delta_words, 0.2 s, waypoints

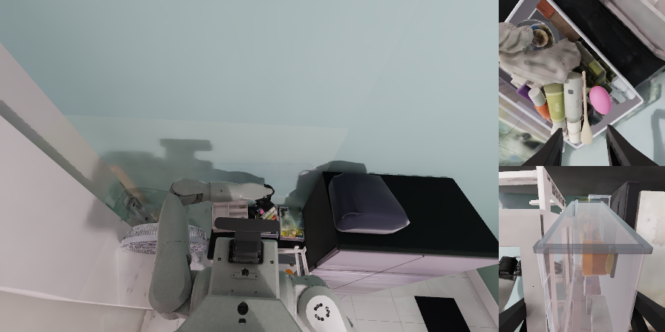R 238 1244 126, 26 -2 97, 5 100 1, 71. L 117 1151 564, 0 100 0, -68 0 73, 35. Camera 1315, 2 78 62, 100 -2 0

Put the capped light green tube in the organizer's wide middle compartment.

R right 0 close 41 L right 34 down 1 away 12 tipaway 0 close 1
